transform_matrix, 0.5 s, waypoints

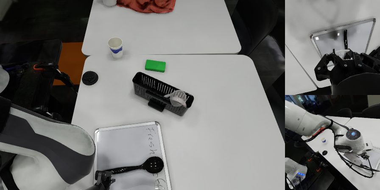R 476 -387 104, 18 12 -98, 12 98 15, 57. Camera 584 -340 666, 2 45 -89, 100 -6 -1
matrix: -0.976 0.119 0.182 0.476 0.143 0.982 0.123 -0.387 -0.164 0.146 -0.976 0.104; gripper: 0.057

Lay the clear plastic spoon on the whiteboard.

matrix: -0.966 0.021 0.259 0.487 0.047 0.994 0.096 -0.431 -0.256 0.105 -0.961 0.065; gripper: 0.017
